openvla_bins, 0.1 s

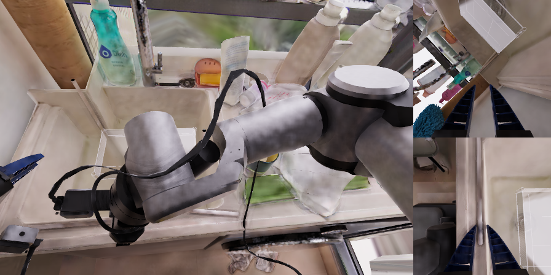R -193 182 446, -52 50 69, -10 -84 53, 21. L -347 49 398, 15 -47 87, -72 55 42, 29. Camera 507, 12 -54 -83

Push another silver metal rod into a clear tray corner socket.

128 127 127 128 128 128 51 128 128 128 128 128 128 76
